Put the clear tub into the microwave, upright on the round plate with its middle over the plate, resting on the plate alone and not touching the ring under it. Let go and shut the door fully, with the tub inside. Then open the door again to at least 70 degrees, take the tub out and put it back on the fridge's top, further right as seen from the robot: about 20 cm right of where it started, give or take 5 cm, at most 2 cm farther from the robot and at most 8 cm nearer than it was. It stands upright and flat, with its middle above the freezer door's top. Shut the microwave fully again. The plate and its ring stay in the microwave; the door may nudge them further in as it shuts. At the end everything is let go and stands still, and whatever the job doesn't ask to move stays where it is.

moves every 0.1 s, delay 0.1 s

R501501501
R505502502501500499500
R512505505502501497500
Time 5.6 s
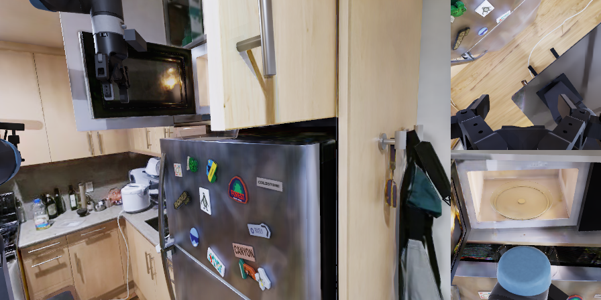C506 R429479402499600500504500400085

R520508508504501495500
R528512512505502494500
R536516515507503492500
R543519518508503490500
R550521519509504488500
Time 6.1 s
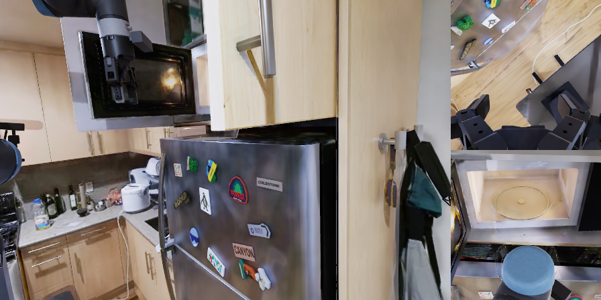C506 R437481406506600505503505400085

R555523520510504486500
R558523521511504485500
R560523521512504484500
R561523520513503483500
R560522519514503481500
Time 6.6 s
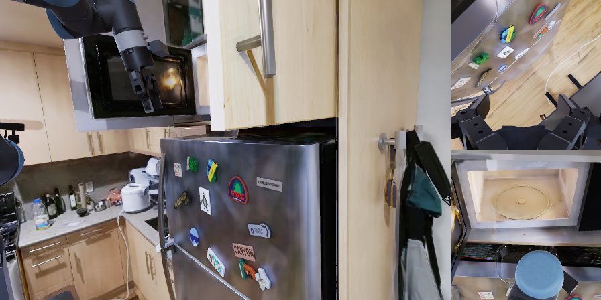C506 R455487412522596516501516401085

R559521517514503480500
R556518515514503480500
R552516513514503479500
R548514511514502479500
R543511509514502479500
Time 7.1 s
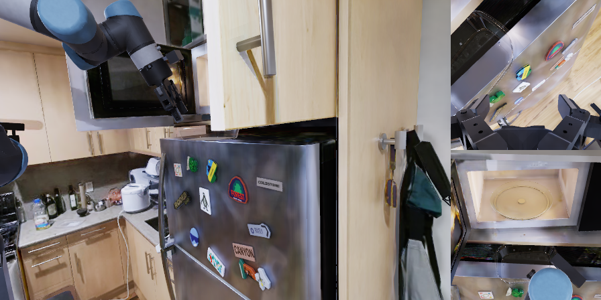C506 R472492418542586529503531405085

R537509507513501479500
R531506505513501479500
R525504503512501479500
R519501501511500480500
R514500500510500480500
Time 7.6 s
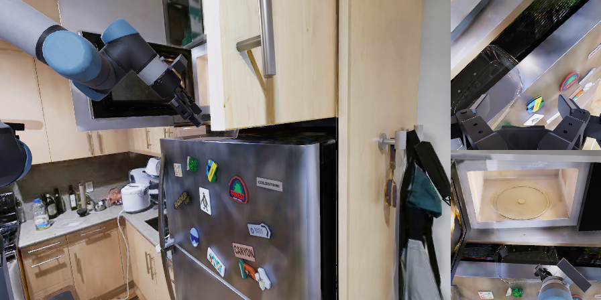C506 R483493420560569539510542410085

R509498499509500481500
R505497498508500483500
R501497498507499484500
R499496498507499486500
R497497498506499488500
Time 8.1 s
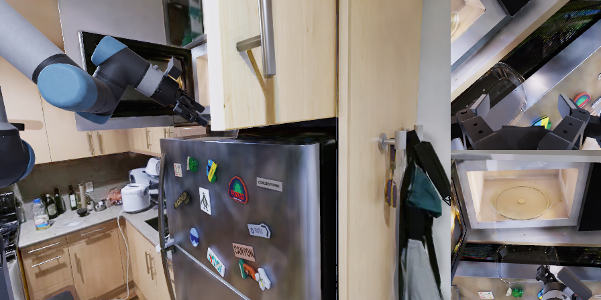C506 R486492420572553545519547414085

R496497498505499490500
R496498498503499492500
R496500498502500494500
R497501498501500497500
R497502499
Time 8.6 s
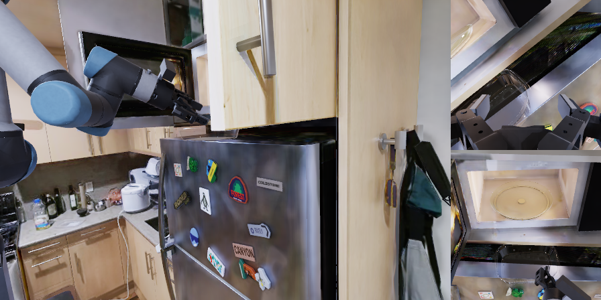C506 R485490419576543548525549416085

R498503499
R498503500
R499503500
R499502500
hold
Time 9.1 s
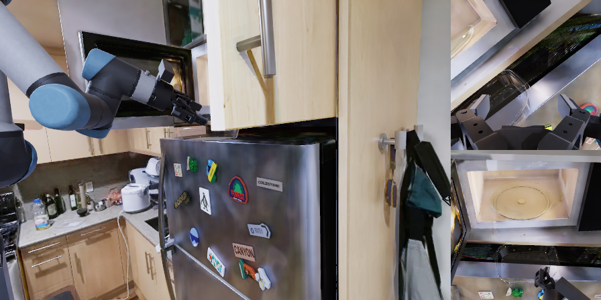C506 R485491419577543548525549416085

hold
hold
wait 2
R504503503500499500460
R507507506500499499460
R510511508500499499460
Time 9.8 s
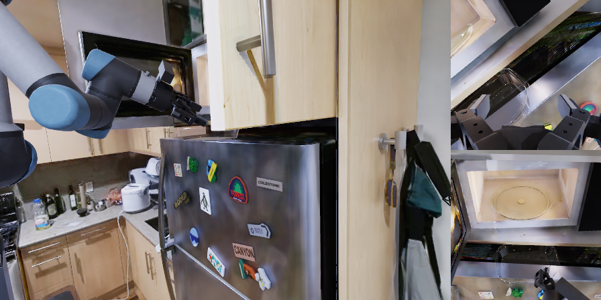C506 R485492419576544548525549416085

R512513510
R512513511500498499469
R512512510500498500484
R511511510
R510509509
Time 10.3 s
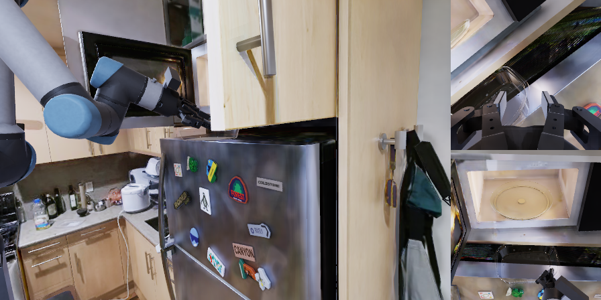C506 R488496422575544549526549417042

R509508508500499499494
R509507507500499499495
R509506507500500499495
R509505506
R508505506
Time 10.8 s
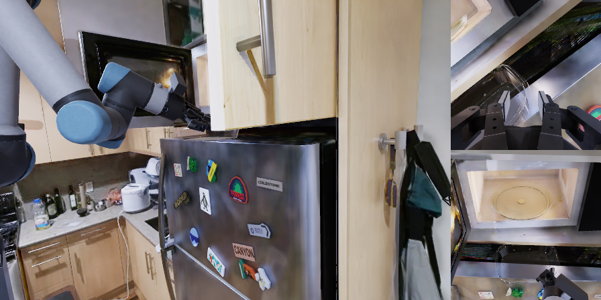C506 R490498424575544550527549417036

R508504505
R507503505
R507503504
R506502504
R505502504
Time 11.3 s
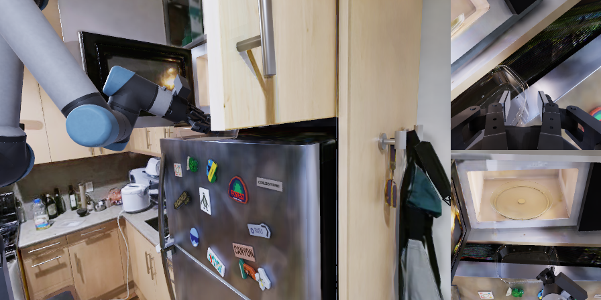C506 R492500425575544550526549417036

R505502503
R505502503
R504502503
R504501503
R504501503
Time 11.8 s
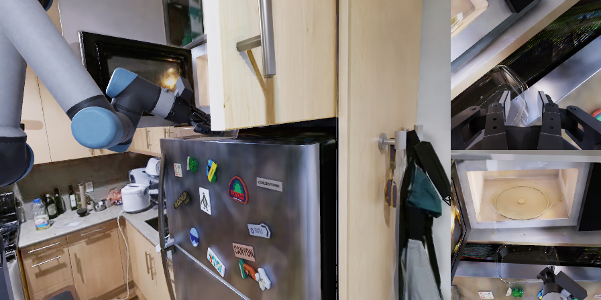C506 R493501426575544550526549417036

R504501503
R504501503
R504501503
R504501503
R504501503
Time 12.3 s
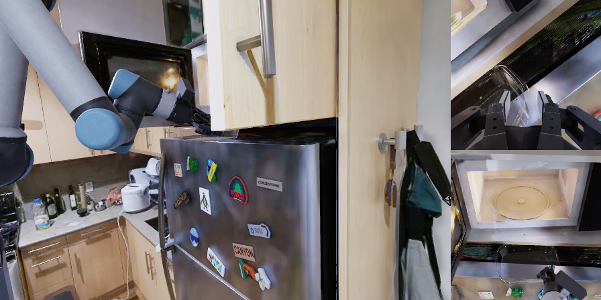C506 R494501427575544550526549417036

R504501502
R503500502
R503500502
R502499501500499499464
R502499501500499499464
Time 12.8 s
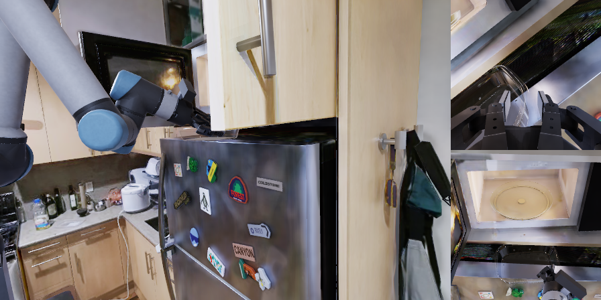C506 R495502427575543550526549417036

R501499501500500499464
hold
R500500500500500500477
R500500500500500500486
R500500500500500500486
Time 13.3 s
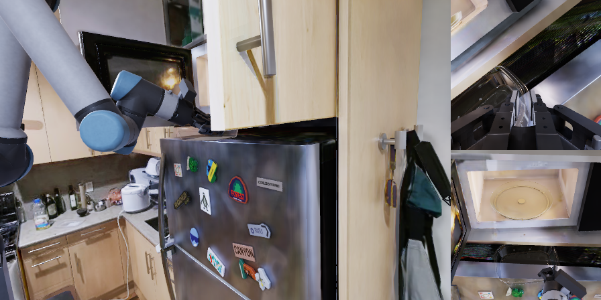C506 R495502427575543550527549417014

R500500500500500500486
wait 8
R495500496
R491499492
R486498488
R483497485
R482497484
R481497484
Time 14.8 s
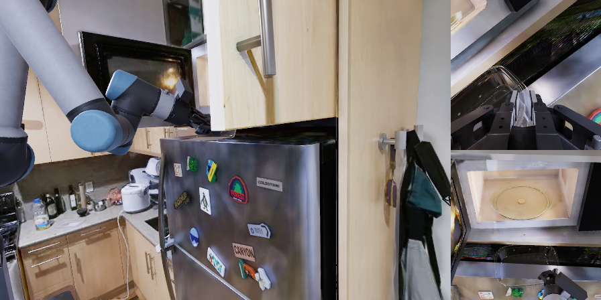C506 R492502424575543550527549417014

R481496484
R484497487
R485496488
R486496488
R487489489
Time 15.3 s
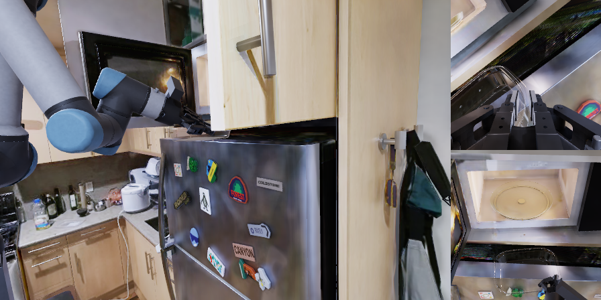C506 R488501420575543550527549417014

R488482490
R489473492
R491465495500501501490
R493454498
R495444501500503502490
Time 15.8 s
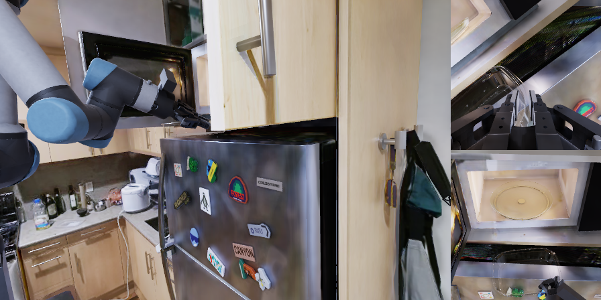C506 R485494418575543550527549417014

R497435503500504502490
R497430505500505502490
R497426506500505502490
R497425506500505501490
R497431506500504501490
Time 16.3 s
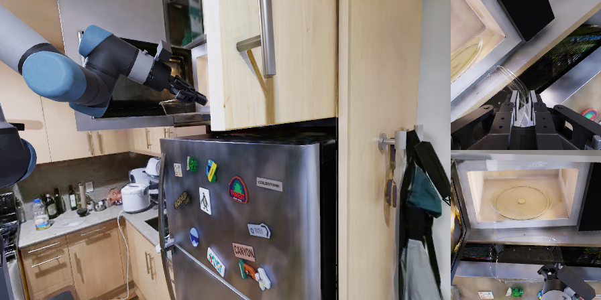C506 R484475419576545546522549416014

R498437505500504501490
R498455504
R498470503
R498482502
R499490501
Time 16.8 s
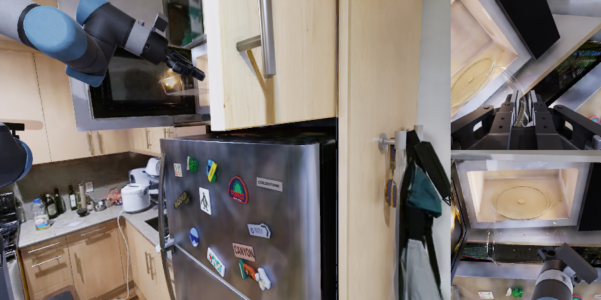C506 R484460420577546544518549415014

R499494500
R499496500
R499498500
hold
hold
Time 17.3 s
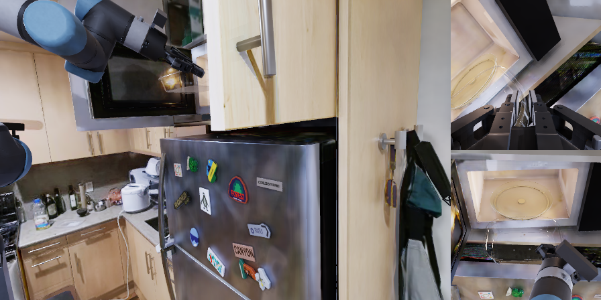C506 R484459420578546543518550415014

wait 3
R506498504
R522493514
R546487530500499500490
R571484551
R593486573500498499490
R578490563
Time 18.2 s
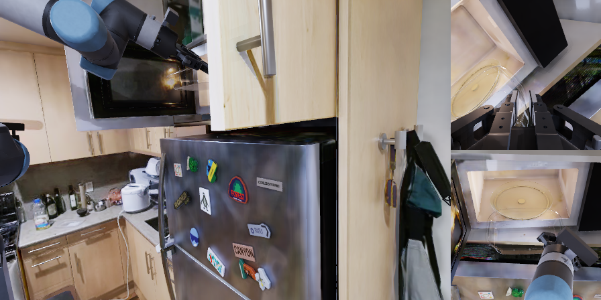C506 R495455428577546544519550415014

R584498577
R584508587500498499490
R584517597
R565517578
R555521573
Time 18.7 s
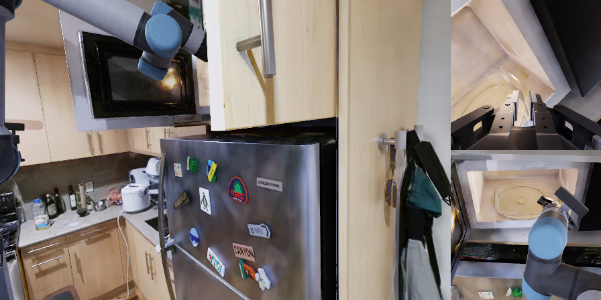C506 R520455454577545545521549416014

R539519557500499500490
R526515540
R516511525
R509508514
R505506507
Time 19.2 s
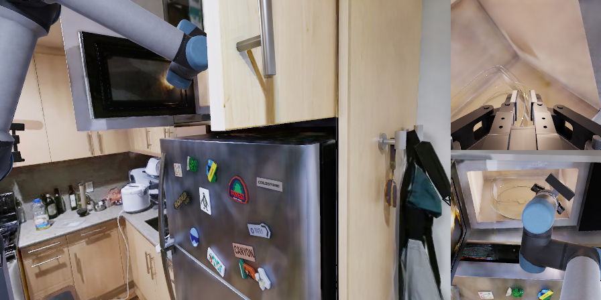C506 R529459467577544546522549416014

R502504503
R501502500
R499501498
R499500497
R499499497
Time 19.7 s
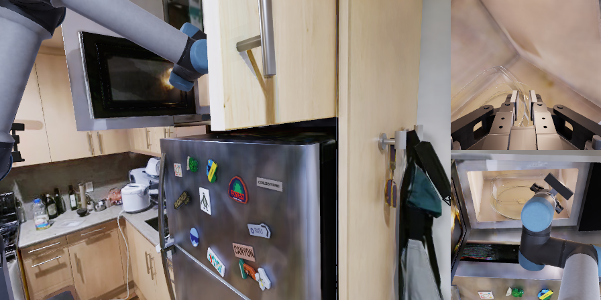C506 R530461468577545546522549416014

R499499497
R499498498
R499498498
R499498499
R499498500
hold
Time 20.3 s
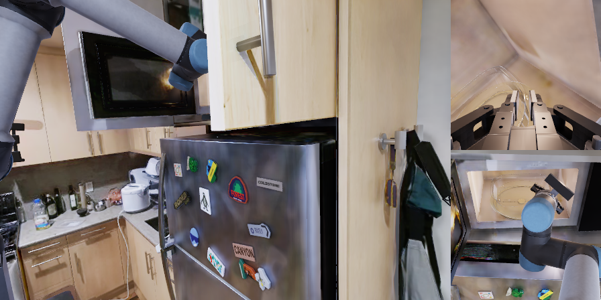C506 R530461468577545546522549416014

hold
R500506501
R500518501
R500523501
R500522501
R500518501
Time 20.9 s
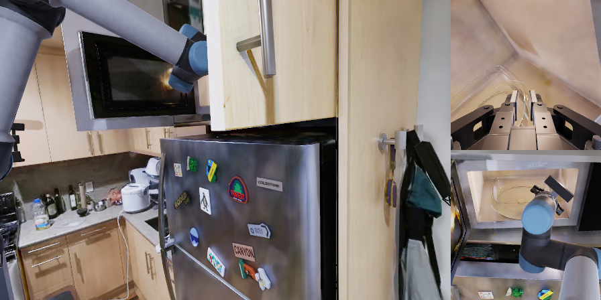C506 R530463468577544546522549416014

R501513501
R501509501
R501507501
R501506501
R501505501
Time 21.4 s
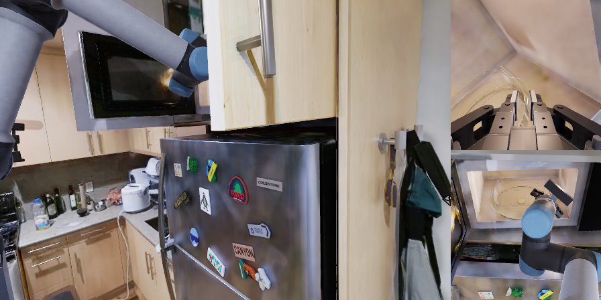C506 R530465468577544546522549416014

R500504501
R500502501
hold
hold
hold
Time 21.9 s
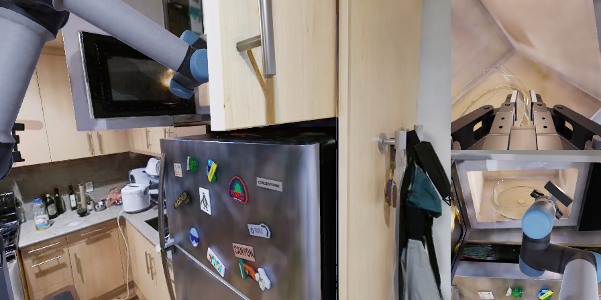C506 R530466468577545546522549416014

hold
R500499499501500500522
R500499499501500500522
R500499499501500500522
R500499499500500499522
R500499499500500499515
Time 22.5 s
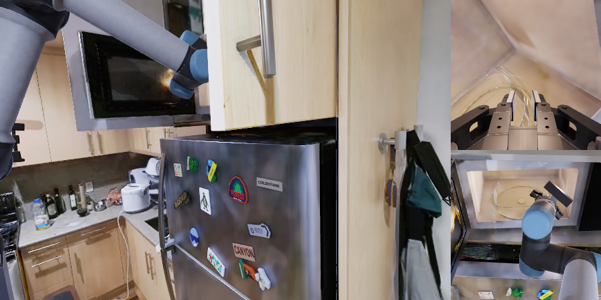C506 R530466468577544546522550416035

hold
hold
hold
hold
hold
